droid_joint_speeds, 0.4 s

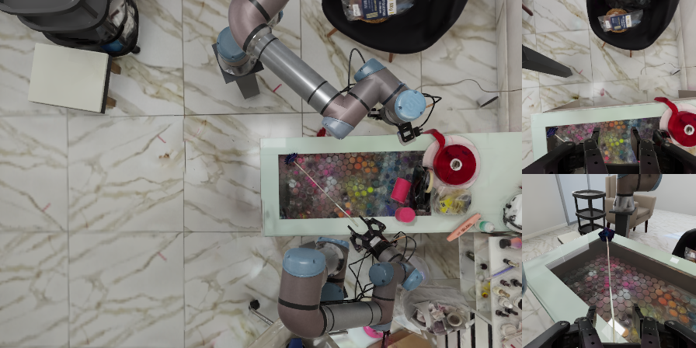R joints 62 -107 149 -89 -61 29, 200 -285 85, -29 70 -65, 93 38 -1, 51. L joints 27 -81 72 -80 -90 52, 366 44 402, 0 0 -100, 91 -42 0, 43. Camera 0 10 1981, -4 0 -100, 94 -35 -4

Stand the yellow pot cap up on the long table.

[0.00, 0.00, 0.00, -0.01, 0.00, 0.01, 0.42, 0.00, 0.00, 0.00, 0.00, 0.00, 0.00, 0.50]
